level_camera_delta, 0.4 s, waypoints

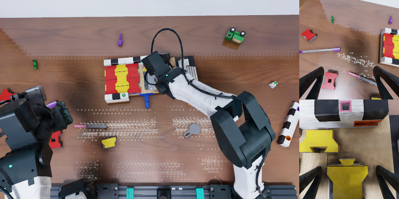R 25 749 375, -5 85 52, 100 1 9, 84. L -308 582 191, -24 69 69, 94 1 33, 80. Camera 794, -2 93 35, 100 2 0

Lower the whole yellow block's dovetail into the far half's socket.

R498499501500500501496 L500500500500500500499
